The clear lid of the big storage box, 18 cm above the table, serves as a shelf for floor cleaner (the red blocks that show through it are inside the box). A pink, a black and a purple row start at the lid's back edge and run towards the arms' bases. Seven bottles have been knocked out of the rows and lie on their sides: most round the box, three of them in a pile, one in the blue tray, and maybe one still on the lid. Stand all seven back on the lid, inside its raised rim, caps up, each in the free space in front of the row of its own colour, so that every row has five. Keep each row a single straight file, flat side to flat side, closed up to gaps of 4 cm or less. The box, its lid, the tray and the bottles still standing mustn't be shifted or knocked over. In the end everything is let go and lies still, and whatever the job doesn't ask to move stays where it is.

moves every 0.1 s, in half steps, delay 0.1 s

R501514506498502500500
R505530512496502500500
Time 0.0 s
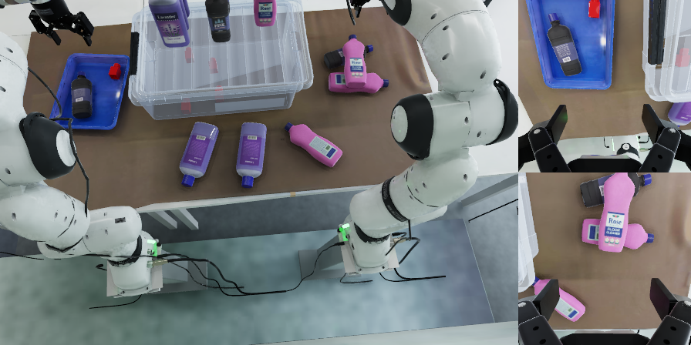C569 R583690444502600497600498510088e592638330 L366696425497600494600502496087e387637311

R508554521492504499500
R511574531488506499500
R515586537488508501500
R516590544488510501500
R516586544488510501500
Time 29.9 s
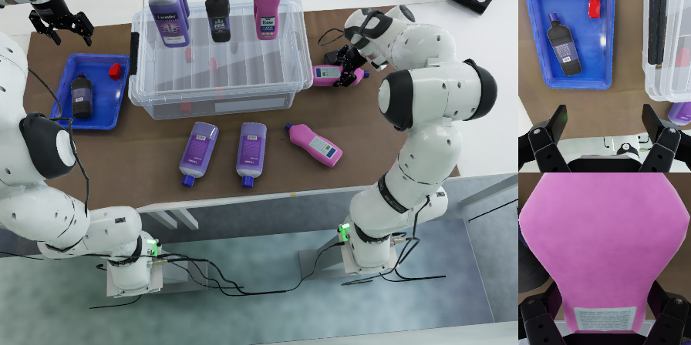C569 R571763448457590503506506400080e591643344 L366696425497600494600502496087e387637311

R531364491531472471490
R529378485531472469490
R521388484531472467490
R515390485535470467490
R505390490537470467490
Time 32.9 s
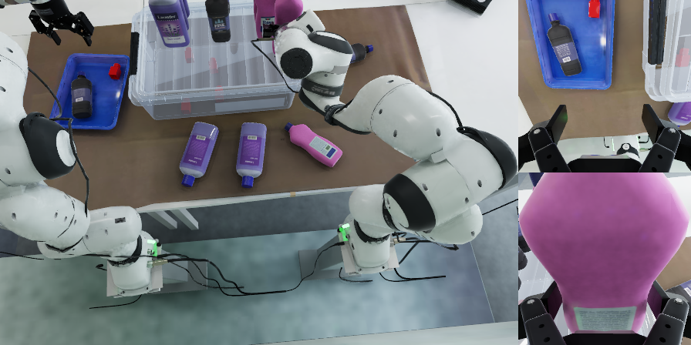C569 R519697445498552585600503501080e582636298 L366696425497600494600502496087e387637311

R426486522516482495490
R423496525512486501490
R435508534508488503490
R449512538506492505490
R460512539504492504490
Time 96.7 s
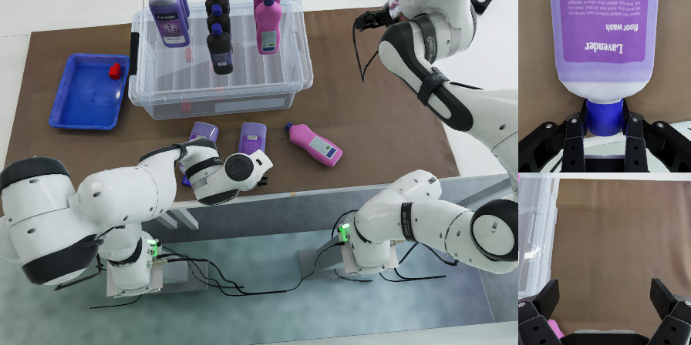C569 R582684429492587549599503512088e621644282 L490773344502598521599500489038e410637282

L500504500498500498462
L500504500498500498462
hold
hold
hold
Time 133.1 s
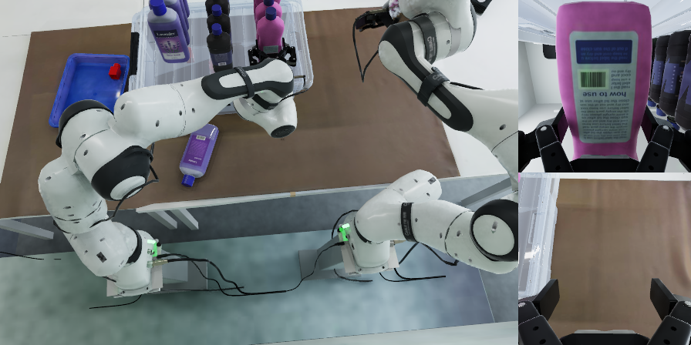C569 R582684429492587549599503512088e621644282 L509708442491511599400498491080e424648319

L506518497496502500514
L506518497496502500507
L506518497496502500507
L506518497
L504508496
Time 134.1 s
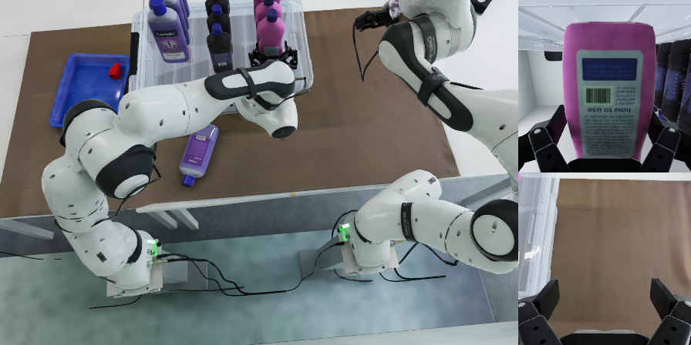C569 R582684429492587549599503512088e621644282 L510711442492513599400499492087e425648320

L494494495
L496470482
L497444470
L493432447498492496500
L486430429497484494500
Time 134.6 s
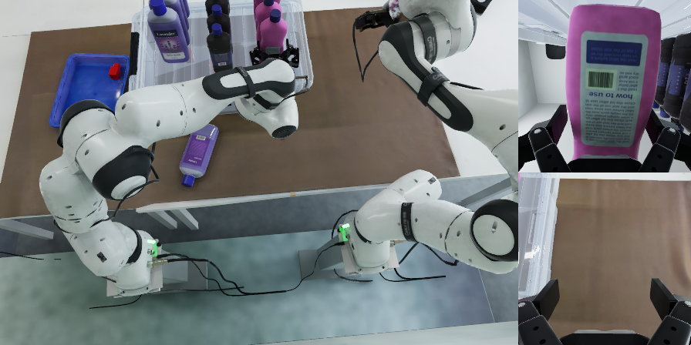C569 R582684429492587549599503512088e621644282 L512705440493512599400501493087e424647318

L473450419495468490500
L463474416495458486500
L455500418493452483500
L454514424494448481500
L452524432494446477500
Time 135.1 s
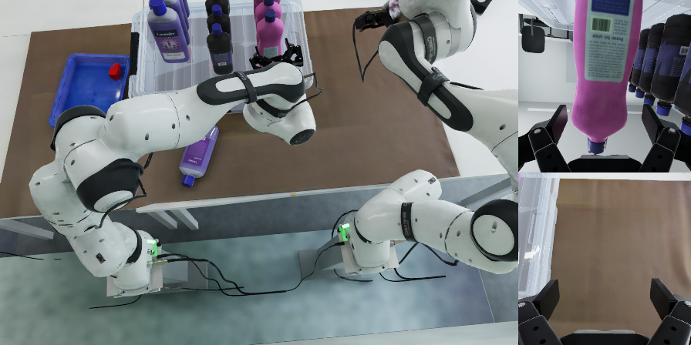C569 R582684429492587549599503512088e621644282 L507696426474515595405513472087e423645313

L453530438494446475500
L455540442494446475500
L455546444494446475500
L455550442494446475500
L453552440494444475500
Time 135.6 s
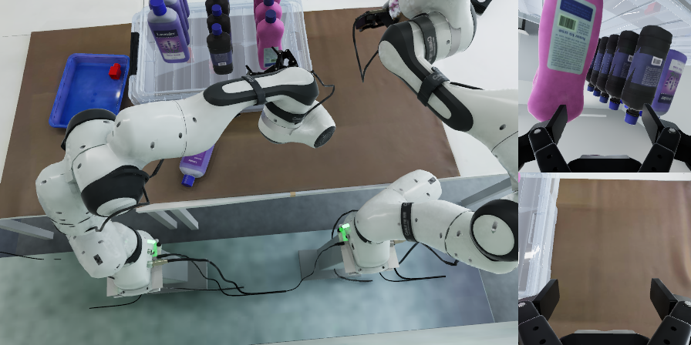C569 R582684429492587549599503512088e621644282 L498699415450524583421527445087e427647312

L453552438494444475500
L453552438494444475500
L451552436494446475500
L452554434492446475500
L450554431492446477500
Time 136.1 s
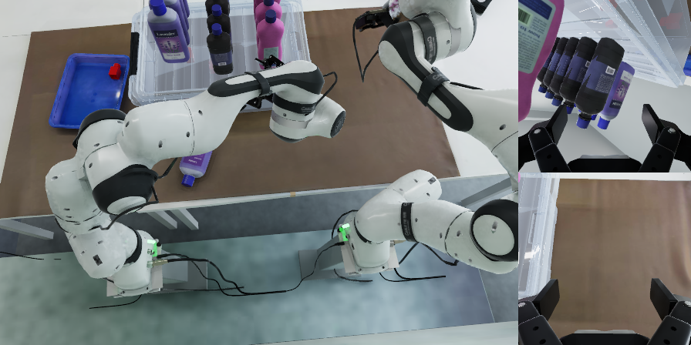C569 R582684429492587549599503512088e621644282 L488705405433536564448538424087e430649314

L450552431492446477500
L447552435492444477500
L447554435492444477500
L445554435492444477500
L446552433492446477500
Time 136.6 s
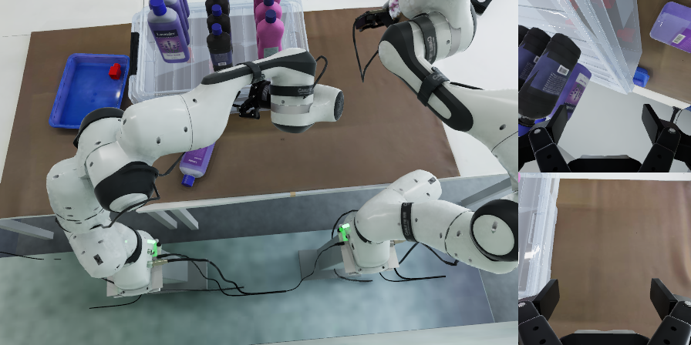C569 R582684429492587549599503512088e621644282 L480712394424551541481543412087e430649315

L444548431492446477500
L440544428492446477500
L436538426492446477500
L431538422492448477500
L427538419492448477500
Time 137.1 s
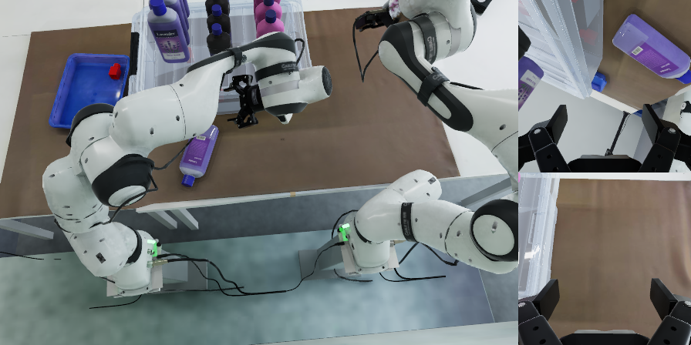C569 R582684429492587549599503512088e621644282 L472720385425564514518541410087e426647317

L429542419494450475500
L429544419494450473500
L429546417494450473500
L429548415492450473500
L429548415492450473500
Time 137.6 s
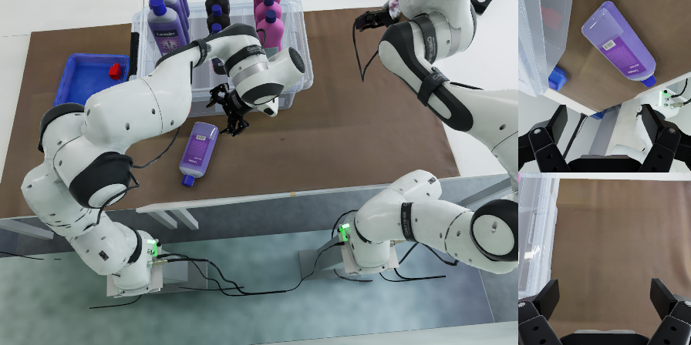C569 R582684429492587549599503512088e621644282 L463727376436577491551533421087e416642313

L431548416492450473500
L433548414494450473500
L437548414494450473500
L441546415494452473500
L445544417494454473500
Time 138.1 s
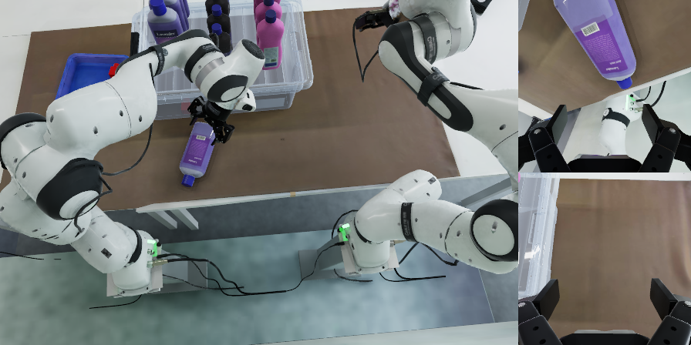C569 R582684429492587549599503512088e621644282 L453734366455585474577522440087e404637305

L451544421494456475500
L454542424494458475500
L460542426492458475500
L464542429492460477500
L468542431494462477500
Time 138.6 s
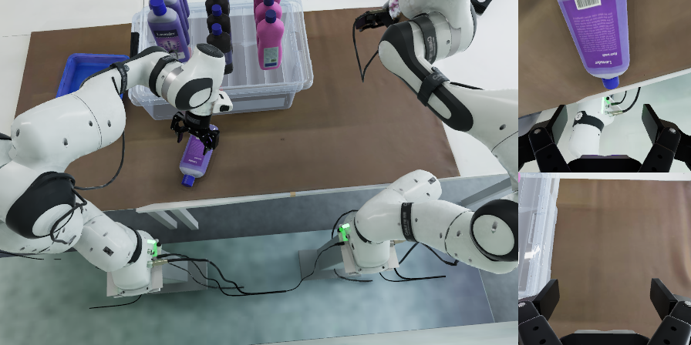C569 R582684429492587549599503512088e621644282 L445741359475590464591509461087e394635296

L470546431494470481500
L470550429495476484500
L479538440495484490500
L487538445495488492500
L492538451495492493500
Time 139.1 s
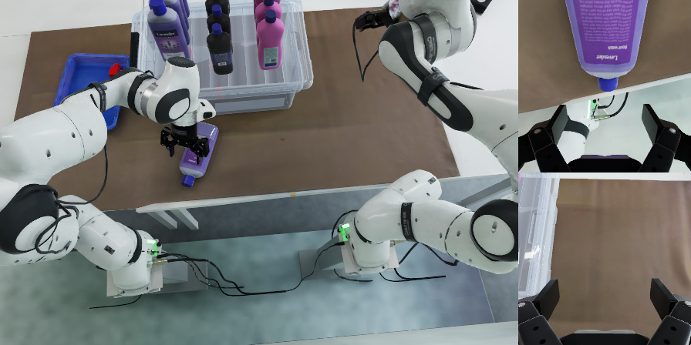C569 R582684429492587549599503512088e621644282 L440749352486591462596503472087e388634290

L496540455495494493500
L498538458494494495500
L498532460494494495500
L501526464494496495500
L503524466494496495500
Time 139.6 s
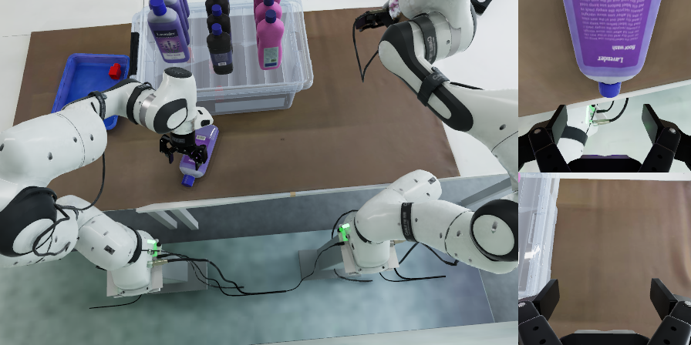C569 R582684429492587549599503512088e621644282 L438755350487592462596503473087e388634289

L505522466492496495500
L507524466492496495500
L507524468492496495500
L507520470492496495500
L509516471492498495500
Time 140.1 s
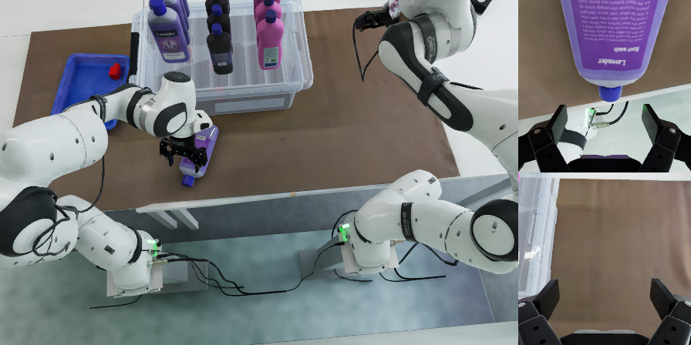C569 R582684429492587549599503512088e621644282 L438757349488592462596502474087e388634289

L508512473492498495500
L508510473492498497500
L508510473492498497500
L508510473492498497500
L508510477492498497500
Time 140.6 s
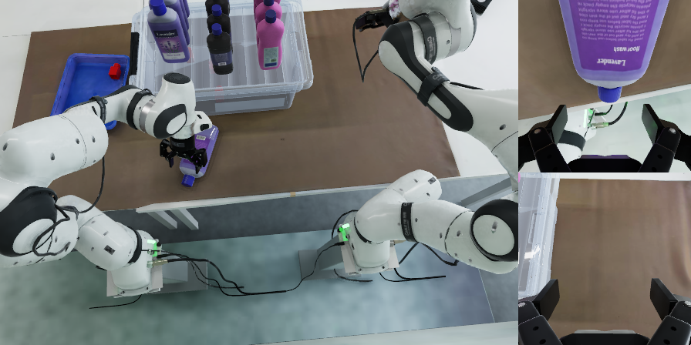C569 R582684429492587549599503512088e621644282 L438758348489591461597501475087e388634289

L506506482
L505504490
hold
hold
hold
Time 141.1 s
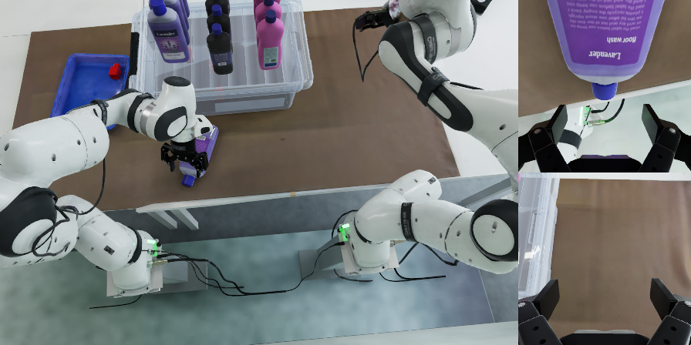C569 R582684429492587549599503512088e621644282 L439759345489591459597500475087e388634289

hold
hold
hold
hold
hold
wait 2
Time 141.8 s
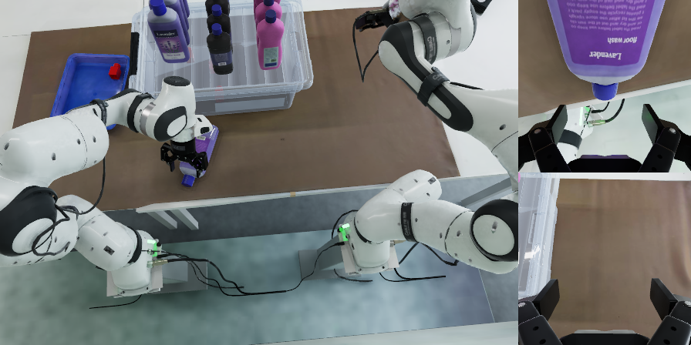C569 R582684429492587549599503512088e621644282 L439759345489590459597500475087e388634289

hold
L502498504
L500520498500500500483
L499540494502500500483
L499550492502500500484
L495554488
L495550486
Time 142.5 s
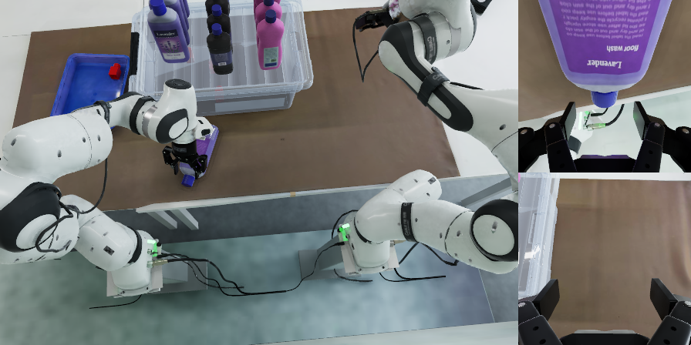C569 R582684429492587549599503512088e621644282 L439764345489590459597500475070e389634291

L495542488
L495534488
L497528490
L497526490
L499522490
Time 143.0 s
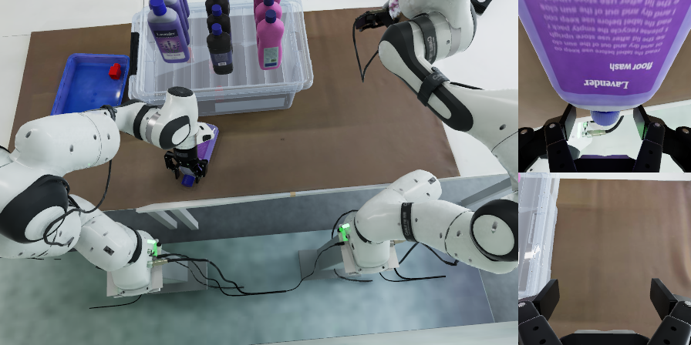C569 R582684429492587549599503512088e621644282 L438770344489590458597500475070e392634295

L499522490
L499522490
L499518490
L499514492
L499510492
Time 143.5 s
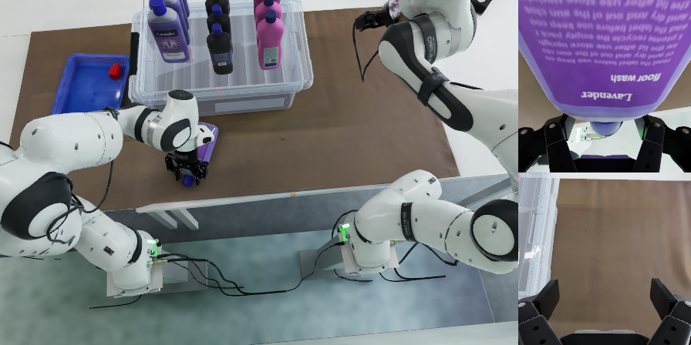C569 R582684429492587549599503512088e621644282 L438773344489590458597500475070e393634296

L499508492
L499506492
L499506492
L499504494
L498502496
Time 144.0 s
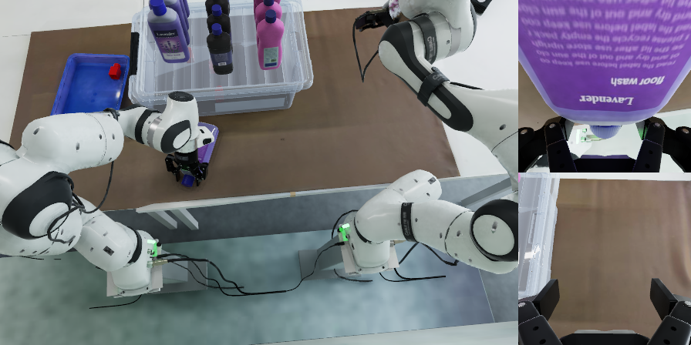C569 R582684429492587549599503512088e621644282 L438774343489590459597500475070e393634296

hold
hold
L498496502
L498496502
L498496502
L498496502
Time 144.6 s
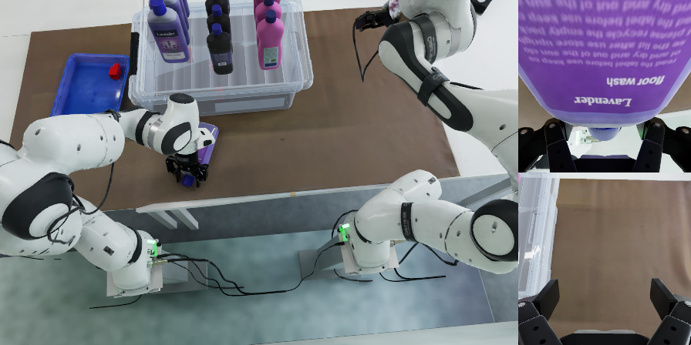C569 R582684429492587549599503512088e621644282 L438774343489591459597500475070e393634296

L498494500
L500494500
L500496498
L500496498
hold
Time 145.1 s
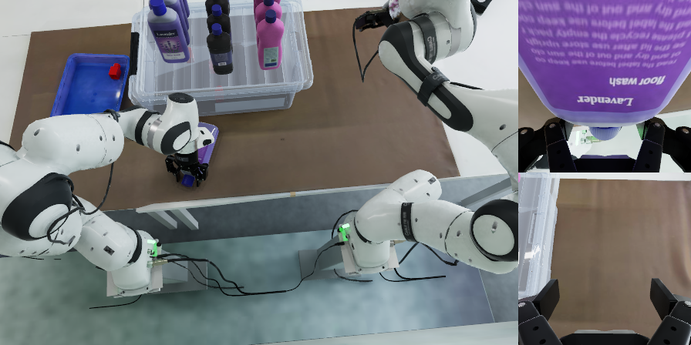C569 R582684429492587549599503512088e621644282 L438774343489591459597500475070e393634296

hold
hold
hold
hold
hold
L500500500498500500460
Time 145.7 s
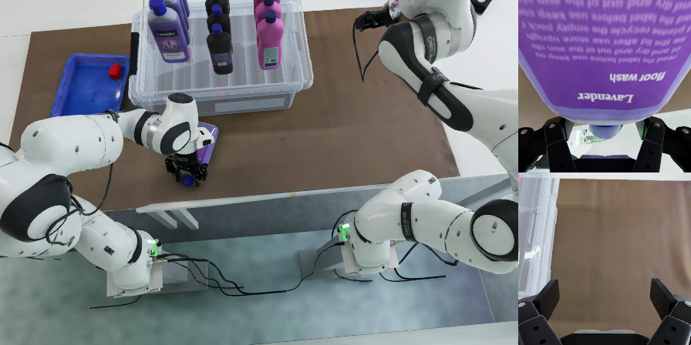C569 R582684429492587549599503512088e621644282 L438774343490591460597500475070e392634295

L500500500498500500460
L500500500498500500460
L498500500498500500460
L498500500500500500462
L498500500500500500462
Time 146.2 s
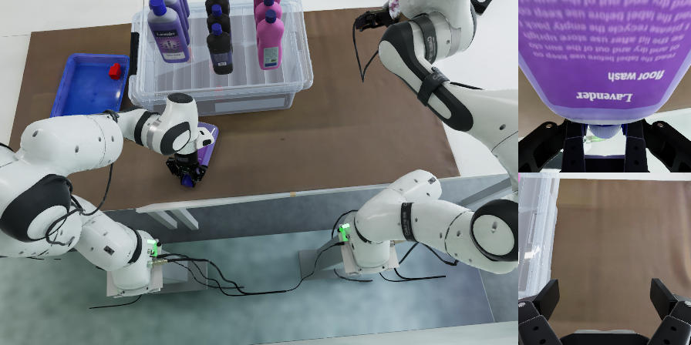C569 R582684429492587549599503512088e621644282 L438774342490591459597500475038e392634295

L498500500500500500462
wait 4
L498470502498500502490
L498442502496500502490
L501394510492500503490
L508356525492500503490
L516334548492500501490
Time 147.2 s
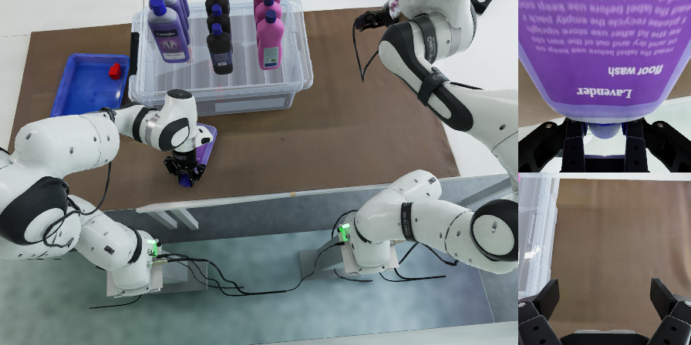C569 R582684429492587549599503512088e621644282 L437765341489588454597499475038e391634293

L518330566494500501490
L521344582494500503490
L522362592493502505490
L523384602491502507490
L524402611491504511490
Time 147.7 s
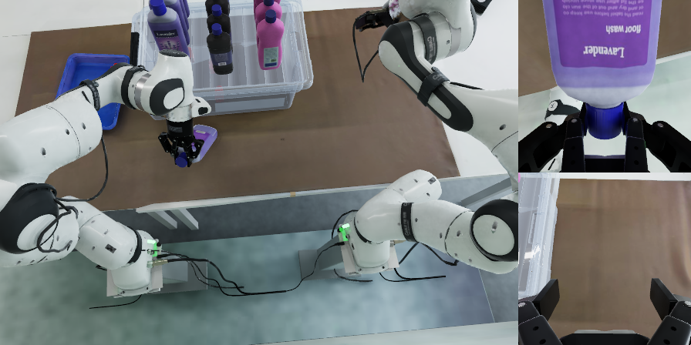C569 R582684429492587549599503512088e621644282 L441737351491586450597496476038e390634292

L524426619489504511490
L525444623489504513490
L524432621493504511490
L524410619495506512490
L516388596499512510490
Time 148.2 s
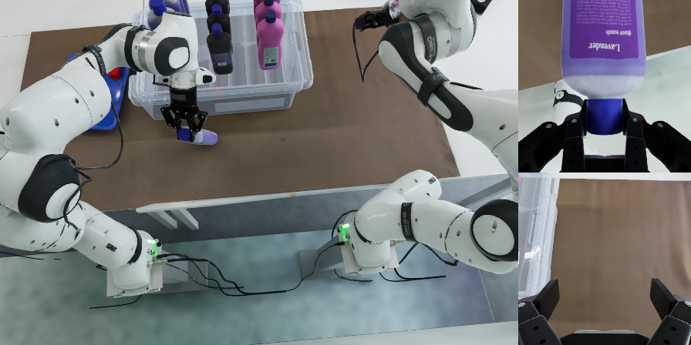C569 R582684429492587549599503512088e621644282 L445725366490582444597495477038e396636303

L509368575503518510490
L501376556505532510490
L496392544507544513490
L497410536507552515490
L501424534507556515490
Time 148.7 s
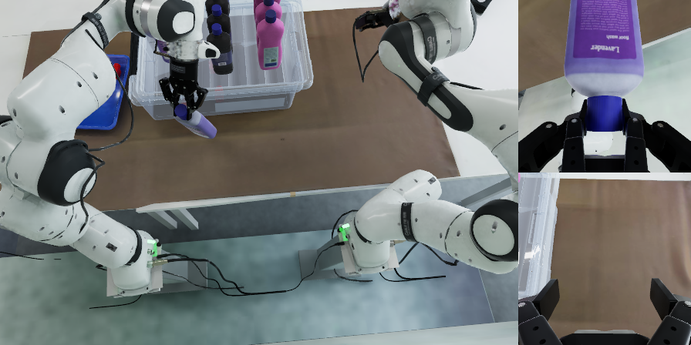C569 R582684429492587549599503512088e621644282 L445707373479582447591497459038e400637310

L503432534507558515490
L501432536507558513490
L499432536507558513490
L499428536507556513490
L497426538507556513490
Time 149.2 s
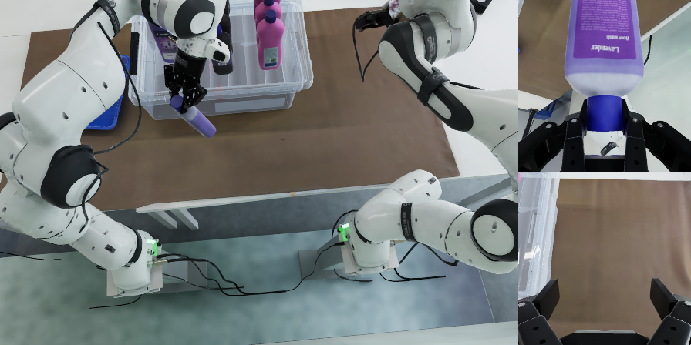C569 R582684429492587549599503512088e621644282 L443698374459581459570499429038e403638310

L497426538509556513490
L497426538509556513490
L497426536509556513490
L495424534511556511490
L491422533511556509490
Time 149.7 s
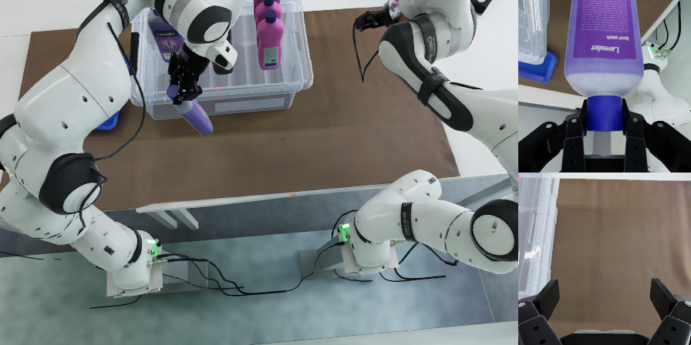C569 R582684429492587549599503512088e621644282 L442690377444580476540501409038e404637308

L489420533511556509490
L487420537513558507490
L488424541515558507490
L488430543515560507490
L486436543515560507490
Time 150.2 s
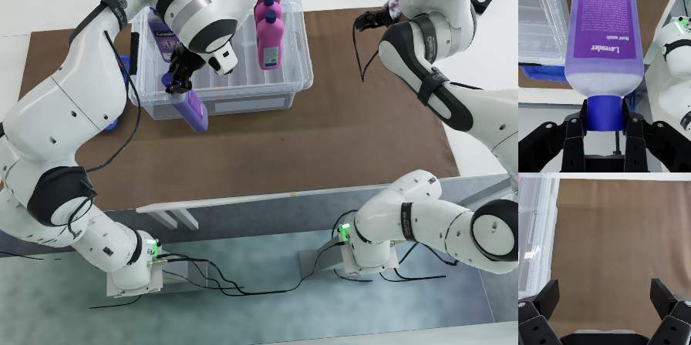C569 R582684429492587549599503512088e621644282 L441680382438579499503501400038e401636301

L484438545515560509490
L484438549515560509490
L484438551517560510490
L485440553517560508490
L485440555517562508490
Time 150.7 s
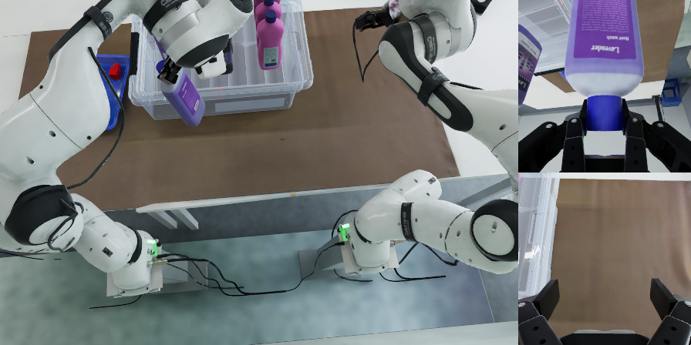C569 R582684429492587549599503512088e621644282 L439675388440578518472501404038e396635294

L488444549516552505490
L488448545516542505490
L490450541516534505490
L494452542518532506490
L498452542518530506490
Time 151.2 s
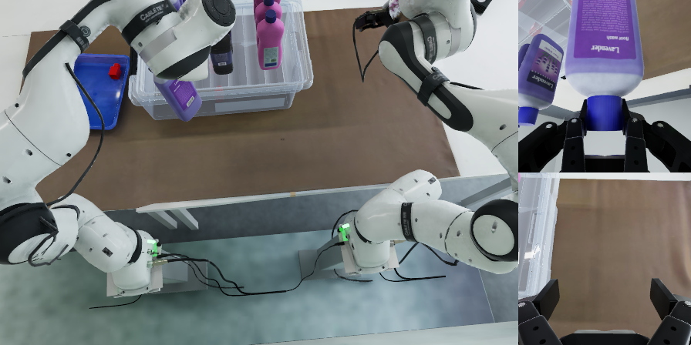C569 R582684429492587549599503512088e621644282 L436672392446578532450501414038e390634287

L501454534518524506490
L502454528518516504490
L504454524518512504490
L506454525518510504490
L508452527518510504490
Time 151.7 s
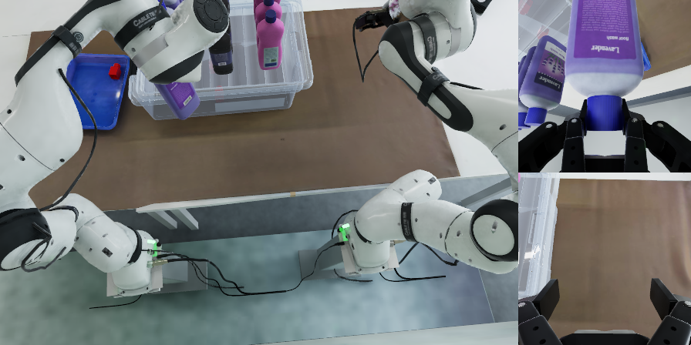C569 R582684429492587549599503512088e621644282 L435673393447577536444501417038e388634285

L506452527518508504490
L504458522514506501490
L501468514510504501490
L501478510
L503488506
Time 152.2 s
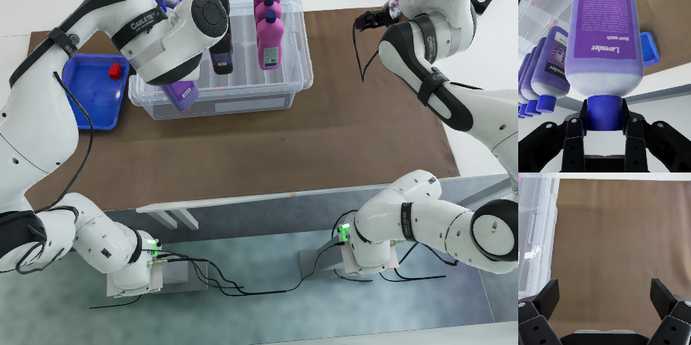C569 R582684429492587549599503512088e621644282 L436667396448574544441506420038e386635285

L503496506
L504500504
L504502504
L504502504
L503498514500508502490
L500494524500518502490
L495490538502530504490
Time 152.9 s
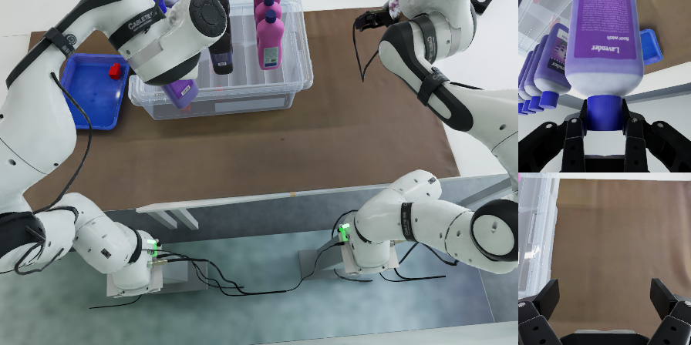C569 R582684429492587549599503512088e621644282 L436666397450573546438506422038e386635284

L488488545503540506490
L482488545503546506490
L479490536503550506490
L475494530504552504490
L478496526506552505490
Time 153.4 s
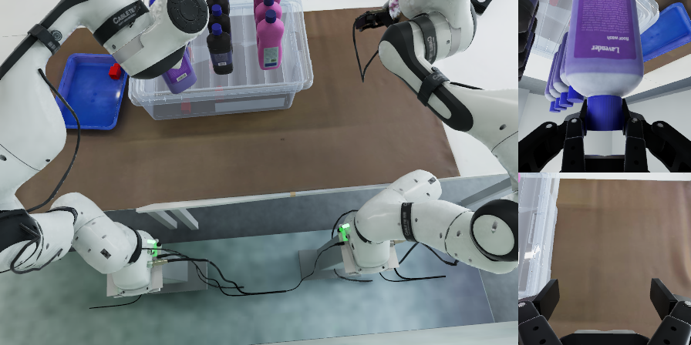C569 R582684429492587549599503512088e621644282 L436662410461571559418503442038e382635283

L480502524506550505490
L482506523506548505490
L488510521504546502490
L490512519504546502490
L494516522504542500490
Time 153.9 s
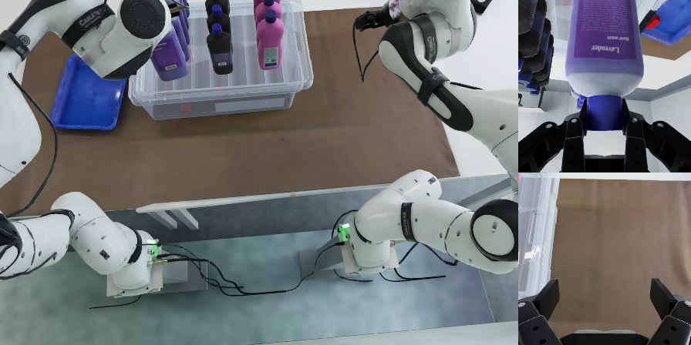C569 R582684429492587549599503512088e621644282 L432661419479568570404499473038e373637280

L494520526504540500490
L496528524504532498490
L498532520504522496490
L503532514502516496490
L508522503503510494490
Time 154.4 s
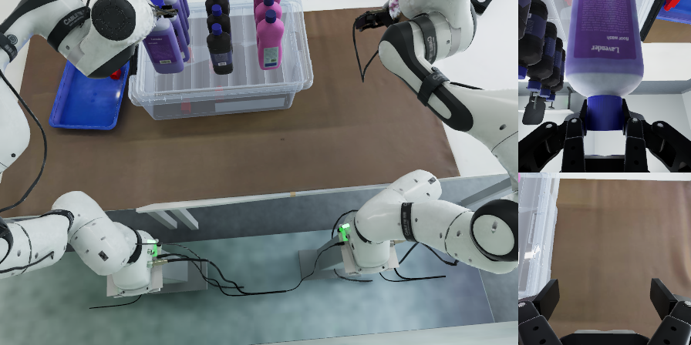C569 R582684429492587549599503512088e621644282 L430666426489567574401497488038e369637280

L510518501503506494490
L510514501503504494490
L510514503503502492490
L508514505503502492490
L508512505503500492490
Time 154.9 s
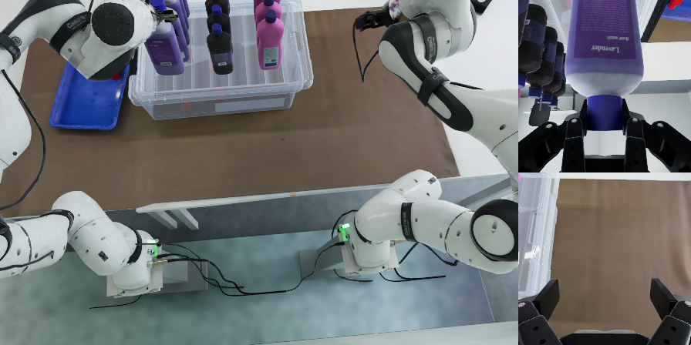C569 R582684429492587549599503512088e621644282 L430670427491567574400497491038e369638281

L507512507503500492490
L509514507503500492490
L509510507503500492490
L510506505503498492490
L508502503503498492490
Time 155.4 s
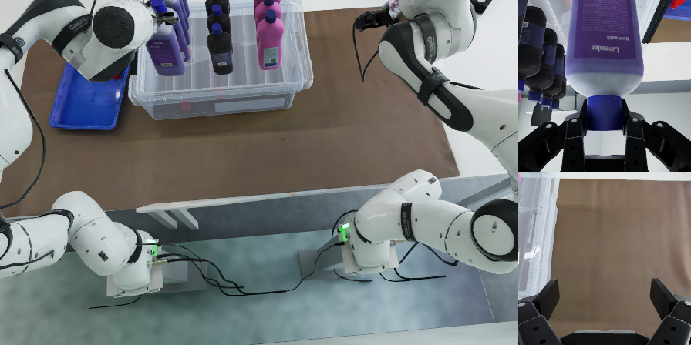C569 R582684429492587549599503512088e621644282 L430672428492567574400496492038e369637281

L508498501503498492490
L508498501503498492490
L508498501503498492490
L506498501501498492490
L504500498501496494490
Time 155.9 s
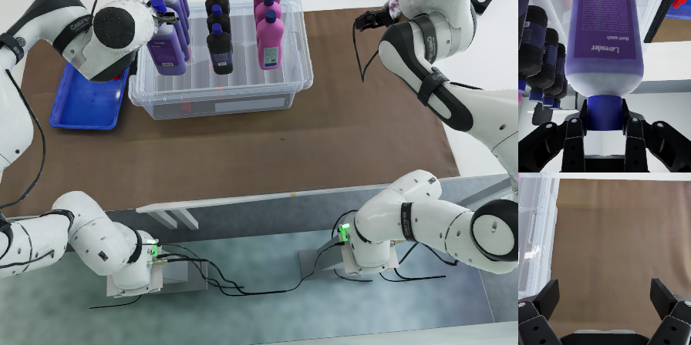C569 R582684429492587549599503512088e621644282 L431672428493566575400498492038e369637281

hold
hold
hold
hold
hold
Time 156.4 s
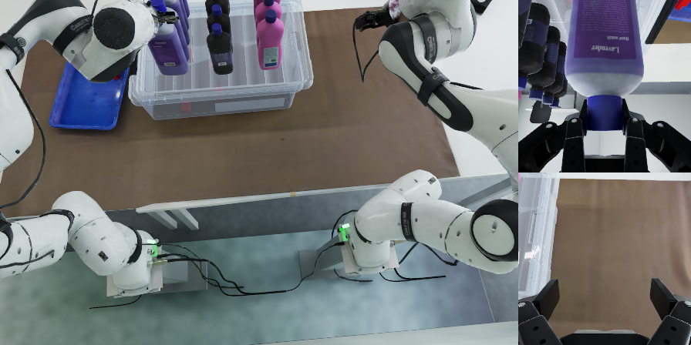C569 R582684429492587549599503512088e621644282 L431672428493566575400500491038e369637281

hold
L499512506
L501522510
L501528514
L501530512
L499526508
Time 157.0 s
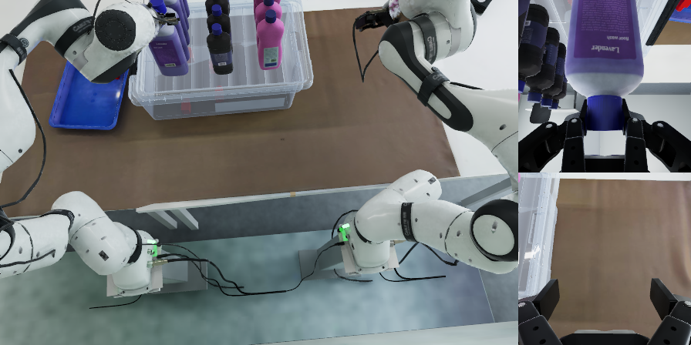C569 R582684429492587549599503512088e621644282 L431675429493566574400500491038e370637282

L500518504
L498514502
L496512502
L496512504
L496512504
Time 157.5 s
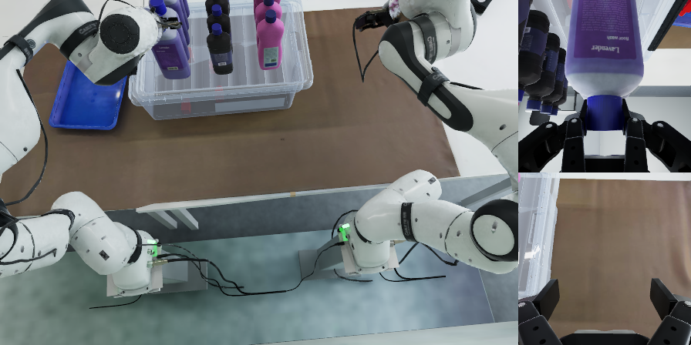C569 R582684429492587549599503512088e621644282 L431679429493567574400500491038e371637282

L496510504
L494512503
L494512503
L494510503
L496510502
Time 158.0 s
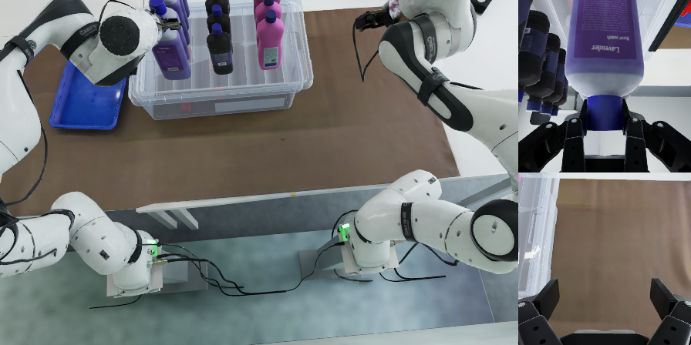C569 R582684429492587549599503512088e621644282 L431679430494567574400501491038e371637282

L496510502
L496510502
L496510502
L496510500
L496510500
